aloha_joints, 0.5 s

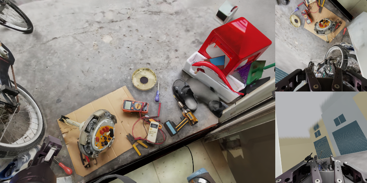R joints 18 -124 62 -81 23 165, 336 -114 1002, 78 58 23, 63 -71 -31, 41. L joints -82 -72 -61 -96 100 -35, 393 270 719, 62 26 -74, -64 72 -27, 57. Camera 302 50 1138, 41 -11 -91, -26 -97 0
[-1.431, -1.257, -1.068, -1.679, 1.745, -0.616, 0.65, 0.311, -2.168, 1.088, -1.410, 0.401, 2.871, 0.47]

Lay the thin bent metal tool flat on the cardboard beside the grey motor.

[-1.431, -1.257, -1.068, -1.679, 1.745, -0.616, 0.65, 0.137, -2.305, 1.216, -1.525, 0.566, 2.927, 0.47]
